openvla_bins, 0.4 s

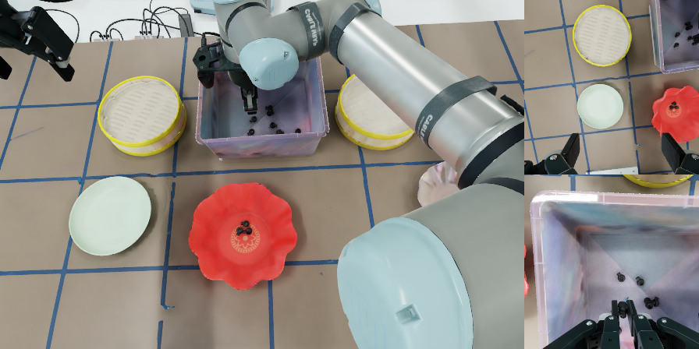R -25 -158 787, 4 41 91, -10 -91 41, 14. L -314 -139 476, 5 41 91, 99 7 -8, 89. Camera 791, -5 -41 -91

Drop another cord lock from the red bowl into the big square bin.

133 118 168 128 128 128 0 128 128 128 128 128 128 255
